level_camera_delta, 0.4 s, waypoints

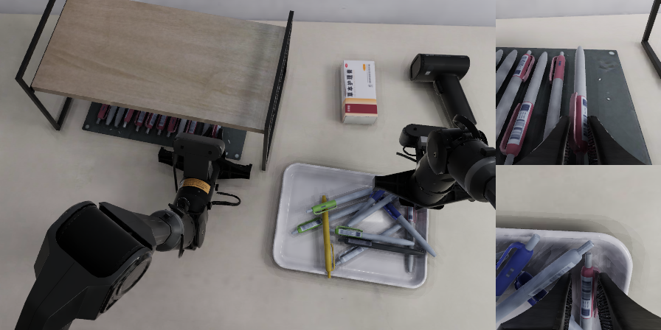R 286 853 270, 0 100 0, 99 0 -12, 19. L -61 852 395, 19 36 91, 98 0 -21, 12. Camera 877, 0 93 37, 100 0 0

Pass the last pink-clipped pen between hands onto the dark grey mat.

R494504496499500500501 L502509504500500500488
